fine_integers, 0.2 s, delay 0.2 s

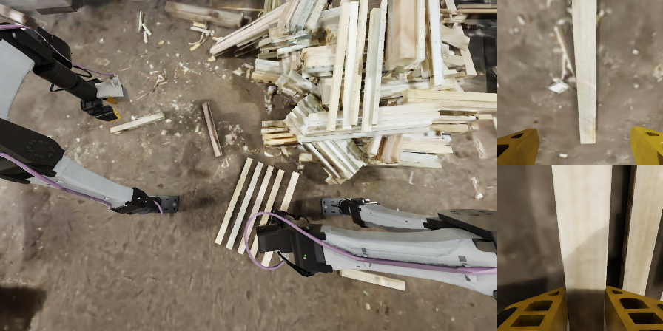R -40 -119 57, 0 -1 -100, 35 94 -1, 23. L 363 519 119, -1 0 -100, -94 -33 1, 61. Camera 72 1 606, 16 1 -99, 1 -100 -1
-4001,-11911,5688,5547,30879,-121,2334,36336,51932,11861,25619,-18095,-225,6138

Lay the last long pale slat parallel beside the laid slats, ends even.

-4243,-11708,4038,5513,30925,-101,921,36092,51776,10238,25635,-17976,-116,5276
